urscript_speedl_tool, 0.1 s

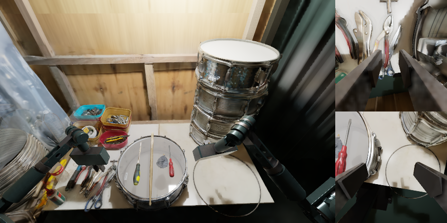R 176 591 395, -8 92 39, 97 -1 22, 78. L -355 717 401, 12 99 -2, 99 -12 -4, 26. Base. Camera 834, 0 63 78, 100 0 0

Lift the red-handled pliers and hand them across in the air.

speedl(in_tool([0.000, 0.000, 0.000, 0.00, 0.00, 0.00]), a=5) # right
rq_move(5) # right
speedl(in_tool([-0.074, -0.088, 0.154, -0.34, -0.10, 0.00]), a=5) # left
rq_move(175) # left
set_base([0.000, 0.000, 0.00])
